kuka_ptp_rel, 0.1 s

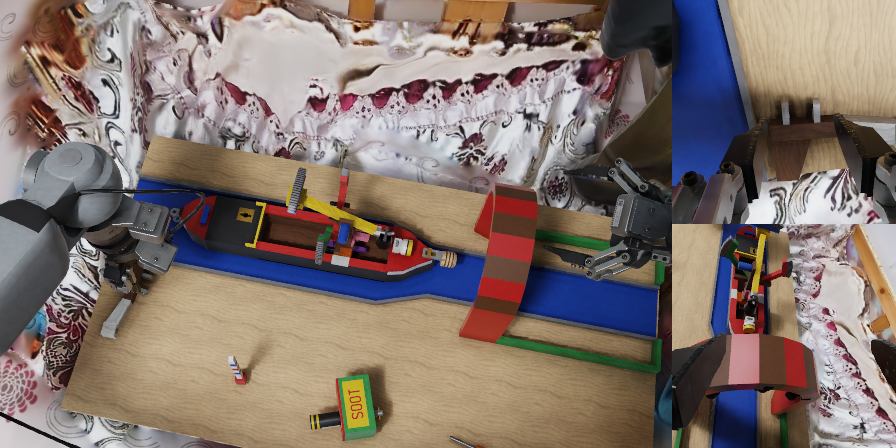R joints 80 13 -112 106 59 -5 -45, 499 -189 448, 42 70 -58, 90 -24 37, 90. L joints -17 -33 61 -80 1 9 79, 504 361 175, 0 1 -100, -97 25 0, 44. Camera 106 59 1290, 40 1 -92, 3 -100 0

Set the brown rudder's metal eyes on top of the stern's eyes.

R: GRIP(90.2)
L: PTP_REL {A1 -1.01, A2 -0.18, A3 2.01, A4 0.19, A5 -0.76, A6 -0.07, A7 -0.96}
